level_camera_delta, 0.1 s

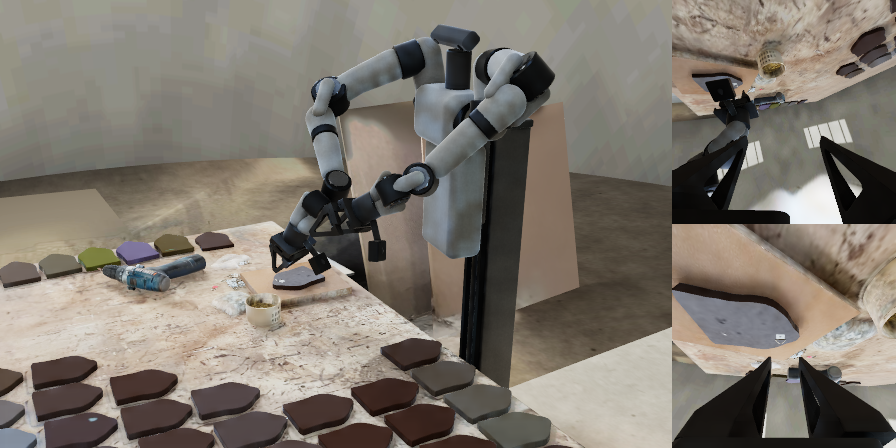R -132 750 1762, -38 87 30, -61 1 -79, 32. L -21 585 1563, -78 55 28, -48 -26 -84, 90. Camera 824, 0 34 94, 100 0 0

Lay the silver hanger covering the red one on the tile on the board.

R494496505490501487501 L500500500500500500501
